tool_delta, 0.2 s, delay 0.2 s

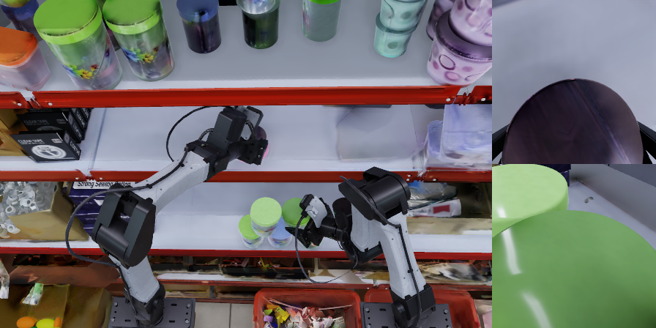R 77 1177 535, -77 43 47, 53 1 85, 84. L -45 969 670, 36 66 66, 87 0 -48, 83. Camera 1339, -5 85 52, 100 6 0

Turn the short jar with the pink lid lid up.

R500500500500500500514 L506500466500518500493
